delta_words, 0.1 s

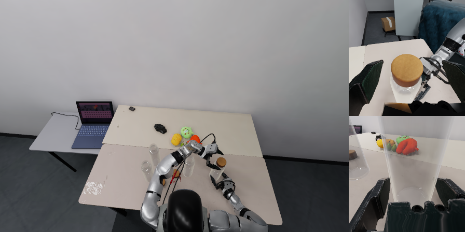R 258 963 338, -42 18 89, 90 0 43, 62. L 244 781 341, 88 33 -34, -34 -4 -94, 81. Camera 1017, 0 77 64, 100 0 0

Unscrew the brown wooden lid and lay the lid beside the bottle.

R left 2 down 1 near 3 tipaway 1 close 41 L right 5 down 3 away 1 tipaway 2 cw 2 open 1
